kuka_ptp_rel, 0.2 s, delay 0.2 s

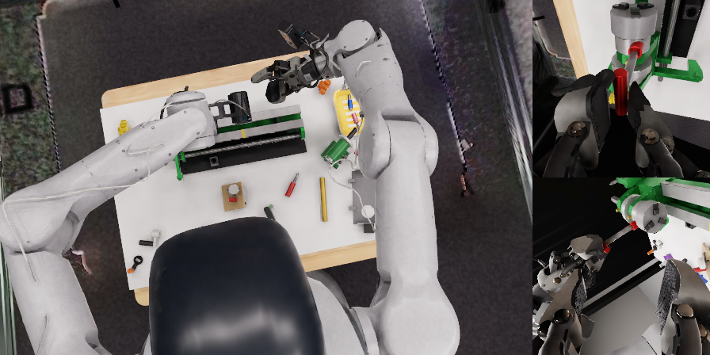R joints -175 78 96 -33 142 -17 79, 529 -117 226, 0 89 -45, -32 -43 -84, 61. L joints 4 -73 4 -81 31 -21 -73, 476 41 215, 26 1 -97, -97 1 -26, 10. Camera 155 -49 1361, 14 -3 -99, -20 -98 0

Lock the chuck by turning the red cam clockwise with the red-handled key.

R: GRIP(60.9)
L: PTP_REL {A1 -0.91, A2 -0.31, A3 1.82, A4 0.42, A5 -0.74, A6 0.62, A7 1.43}
L: GRIP(0.0)
